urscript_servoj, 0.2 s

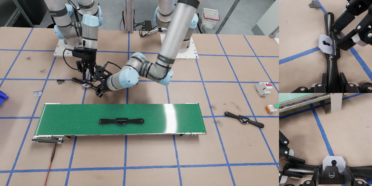R joints 105 -75 162 -213 -108 30, 335 -230 46, 59 -16 -79, -34 -94 -7, 44. L joints -117 -125 -109 -32 48 85, 379 -172 15, -28 -61 -74, -91 41 1, 25. Camera 808 13 706, -50 7 -86, 3 100 6
servoj([1.8292, -1.3038, 2.8242, -3.7097, -1.8783, 0.5177]) # right
rq_move(128) # right
servoj([-2.0340, -2.1771, -1.8983, -0.5663, 0.8382, 1.4864]) # left
rq_move(183) # left

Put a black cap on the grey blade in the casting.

servoj([1.7492, -1.1609, 2.8320, -3.8945, -1.8053, 0.4451]) # right
rq_move(245) # right
rq_move(255) # left
